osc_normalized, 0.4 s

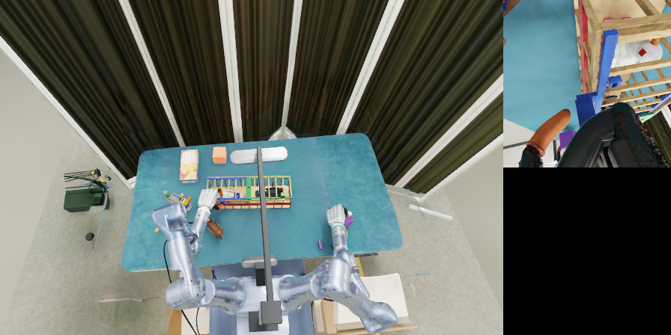R 322 -406 81, 2 -12 -99, 99 17 0, 70, tips -43 81 128, -59 139 143, -43 77 79, -57 76 66, -73 78 57. L 436 162 132, 12 -65 -75, 98 -6 21, 37, tips 14 92 123, 35 129 142, 30 84 80, 44 81 69, 59 84 56. Camera -103 22 1354, 51 -1 -86, -6 -100 -2

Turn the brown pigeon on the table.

[0.067, 0.306, -0.030, -0.002, 0.104, -0.238, 0.48, 0.000, 0.000, 0.000, 0.000, 0.000, 0.000, 0.000, 0.000, 0.000, 0.000, 0.000, 0.000, 0.000, 0.000, 0.000, -0.063, 0.014, 0.214, 0.095, -0.021, -0.079, 0.07, 0.000, 0.000, 0.000, 0.000, 0.007, 0.001, 0.000, 0.000, 0.000, 0.000, 0.000, 0.000, 0.000, 0.000, 0.000]
